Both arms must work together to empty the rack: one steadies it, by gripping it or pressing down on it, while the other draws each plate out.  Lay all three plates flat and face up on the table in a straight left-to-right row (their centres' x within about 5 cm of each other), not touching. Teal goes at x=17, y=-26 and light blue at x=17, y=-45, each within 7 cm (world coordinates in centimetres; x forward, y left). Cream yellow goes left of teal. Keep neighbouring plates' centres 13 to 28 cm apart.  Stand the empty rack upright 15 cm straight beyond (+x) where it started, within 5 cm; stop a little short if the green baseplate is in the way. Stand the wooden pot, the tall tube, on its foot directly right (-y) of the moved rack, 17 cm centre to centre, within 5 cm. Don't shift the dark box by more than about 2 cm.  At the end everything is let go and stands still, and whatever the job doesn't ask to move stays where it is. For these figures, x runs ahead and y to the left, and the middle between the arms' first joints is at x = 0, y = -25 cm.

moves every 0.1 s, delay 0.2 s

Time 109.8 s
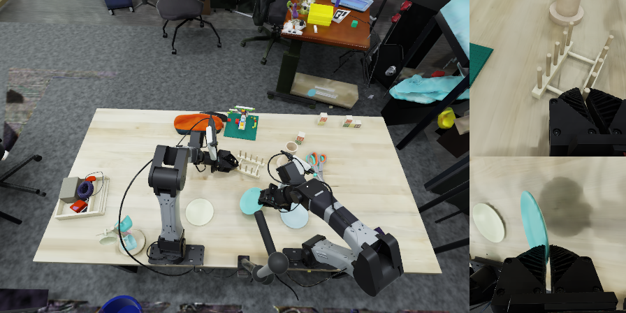C558 R530727342449585517582553480004 L509736393591540508511495401007

R493520487500488517497 L500507510
R496520487499491514497 L499508509
R497518484498492512497 L499506507
R496514487500493511497 L499506506
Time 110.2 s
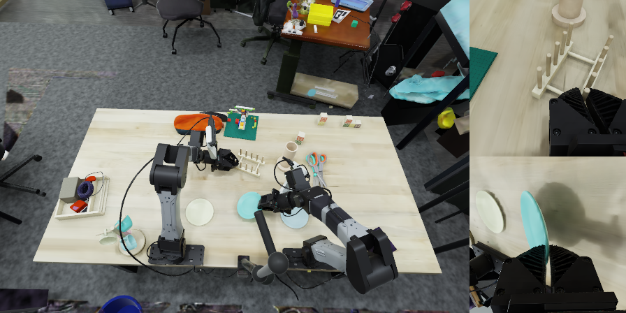C558 R529735340436576511575565489004 L509737395592538508509498400007

R497512489499494509497 L499506506
R498512488498496507497 L499506506
R498510490499497505497 L499506506
R499511490499498504497 L499506506
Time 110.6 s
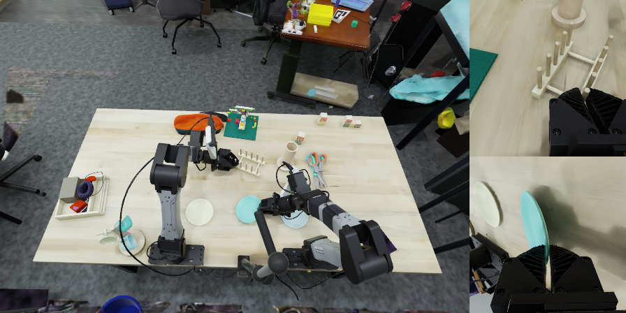C558 R528739339430571508571570492004 L509737395593537508509498400007

R499510491498499504497 L499505506
R500508490498499503497 L499506506
R500505490498499503497 L499505506
R501508491498499503514 L499505506500499501531
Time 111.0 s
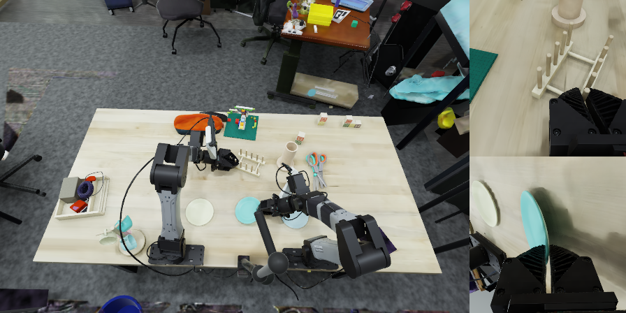C558 R528741339429570507569572494004 L509737395593537508509498400007

R501511491498499503513 L499506506500499501531
R501512490498499502509 L500502505501500500520
R501508490 L502489505503501497500
R501505491 L503484505504502496500
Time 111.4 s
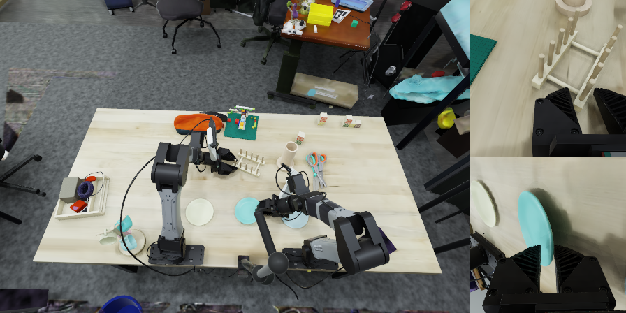C558 R528743339428570507569572494016 L508742395590542509512496401036

R501504491 L503484504504502496500
R501504491 L503485503504502496500
R501504491 L503488501503502496500
R501504491 L502490502503501497500
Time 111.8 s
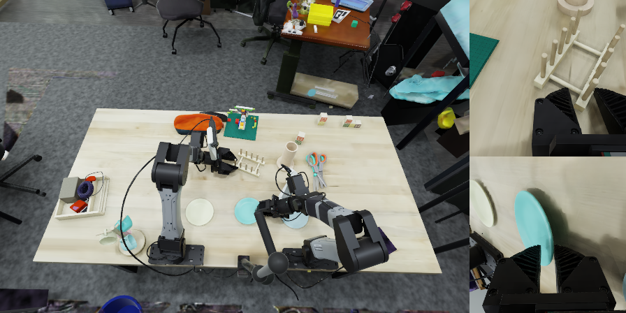C558 R528744339429570506569572494016 L508742396591541509511496401036

R500502493 L501492502
R499499497 L500495501
L500496501
L500496501
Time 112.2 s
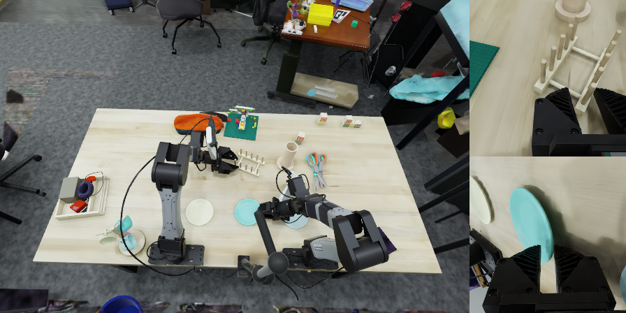C558 R528745337428569505569572493016 L509740396592538508510497401036

L500497501
L500497501
hold
hold
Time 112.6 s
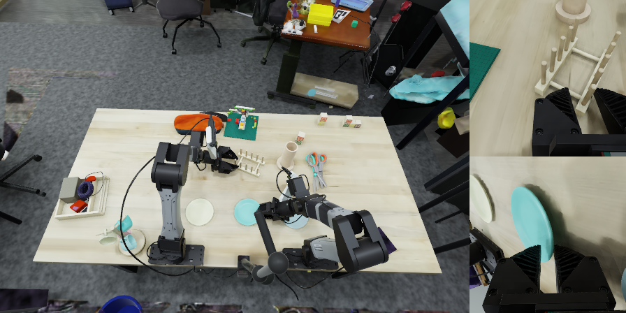C558 R528745336427568505568573493016 L509739396592538509510498401036

hold
hold
hold
hold
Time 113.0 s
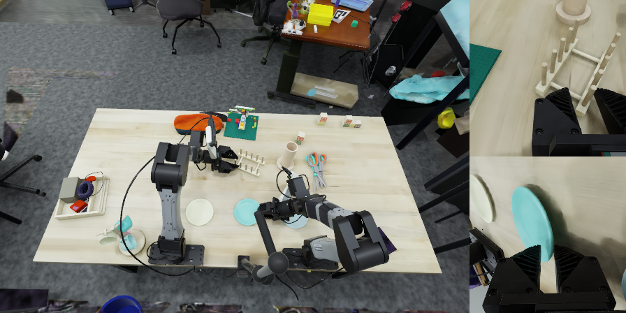C558 R528745337427568505568573494016 L509739396592538509510498401036

R510502500 L491498498
R519503499 L482496497
R520491497 L476492498
R514477498502497501500 L476487500504502500500
R510455505506497502500 L483475501507503500500
R509439515510497502500 L489465502509503499500
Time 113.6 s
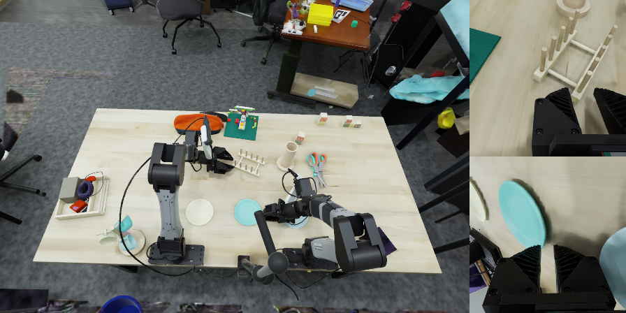C558 R534745333428569503569571486016 L503738395591540508513491401036

R504453516510497502500 L494464502509503499500
R500474515509497502500 L496469502507503499500
R499489508504497501500 L497479501505502499500
R499493505 L498486500504502499500
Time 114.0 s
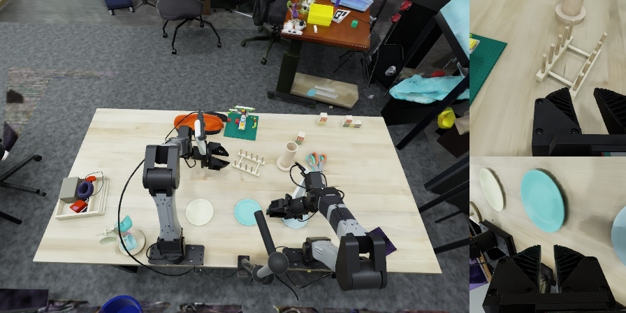C558 R537732334427568505568573490016 L498729395591540509512495401036

R499493506 L498488499502502499500
R499493506 L499488500
R499494505 L498488501503501499500
R500497502 L498488501503501499500
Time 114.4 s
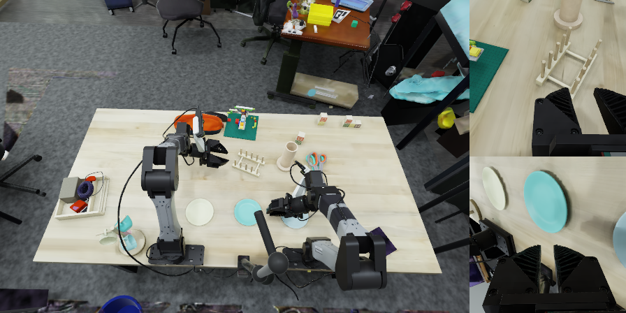C558 R537730335427568505568573493016 L497724395592539509511495401036

L498488500503501499500
L499491500503502499500
L500494500
L501496501
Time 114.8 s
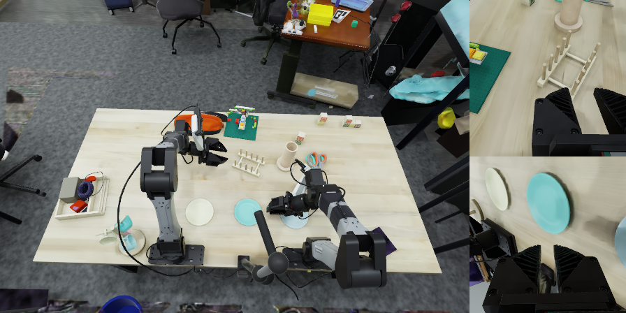C558 R537729336427568505568573494016 L497722395592539509511496401036

L501497500
L501498500
hold
hold
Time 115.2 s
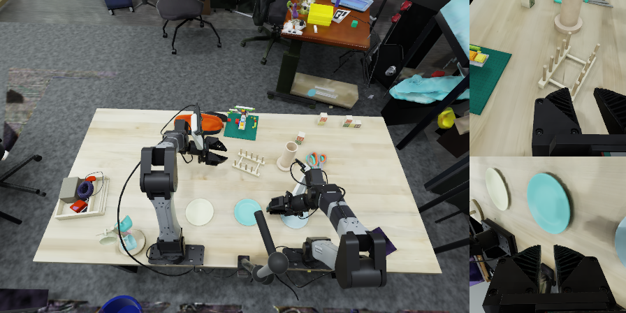C558 R537729336427568505568573494016 L497721395592539509511498401036

hold
hold
L500502500
L500502500
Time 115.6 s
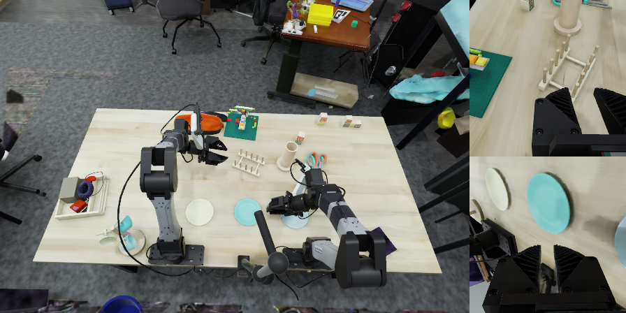C558 R537729336427568505568573494016 L497720395592538509510499400036

L500502500
L500503500
L500503500
L500503500
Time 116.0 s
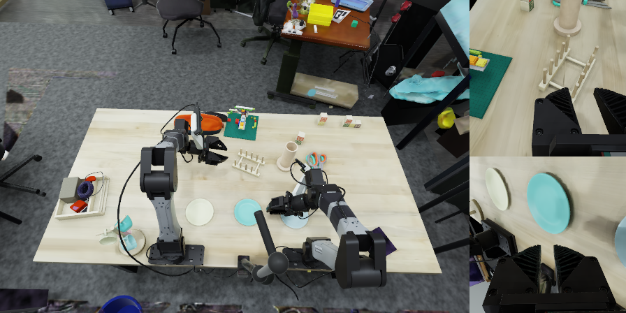C558 R537729336427568505568573494016 L497719395592538509510499400036

L500502500
L500502500
L500502500
L500502500
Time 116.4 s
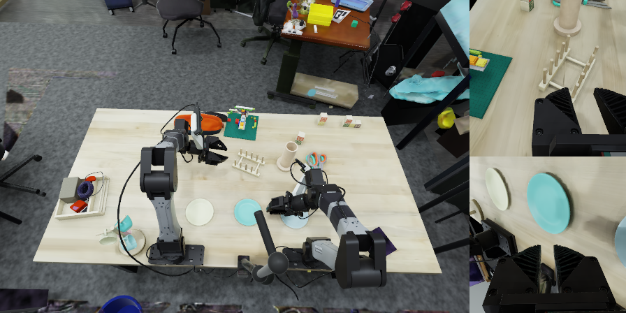C558 R537729336427568505568573494016 L497719395592538509510499400036

L500502500
L500502500
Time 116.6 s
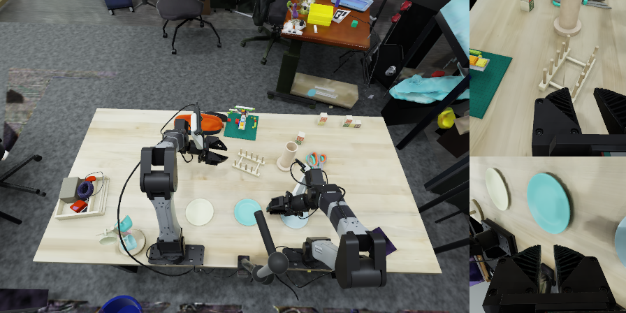C558 R537729336427568505568573494016 L497719395592538509510499400036

done
